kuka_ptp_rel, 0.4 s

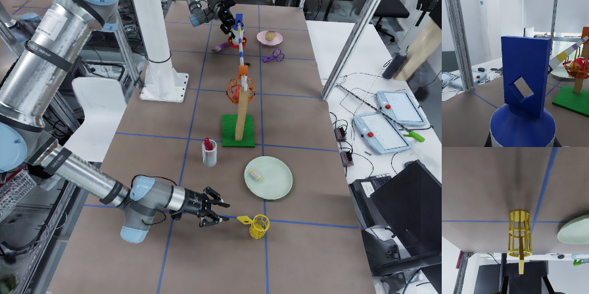R joints 61 -118 78 17 84 230, 418 -853 196, 85 0 -53, 0 100 0, 45. L joints -26 -92 -108 -175 -77 -24, 431 207 253, 59 -71 -38, -77 -64 -1, 65. Camera 406 -1129 996, -2 57 -82, 100 7 2

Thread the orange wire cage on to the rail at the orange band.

R: GRIP(45.2)
L: PTP_REL {A1 1.44, A2 -5.68, A3 0.89, A4 4.62, A5 1.34, A6 0.32}
L: GRIP(24.6)
